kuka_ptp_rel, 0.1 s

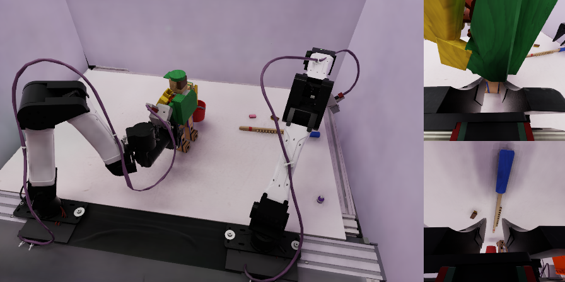R joints -15 143 136 -83 1 68, 462 -399 66, 1 -1 -100, -99 -11 -1, 40. L joints -63 109 34 73 -48 -3, 305 -1 102, 97 -24 -2, -24 -97 2, 32. Camera -346 -219 727, 70 11 -71, 15 -99 0

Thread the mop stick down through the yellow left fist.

R: PTP_REL {A1 0.01, A2 0.05, A3 0.07, A4 -0.10, A5 0.08, A6 0.11}
R: GRIP(40.1)
L: GRIP(19.6)
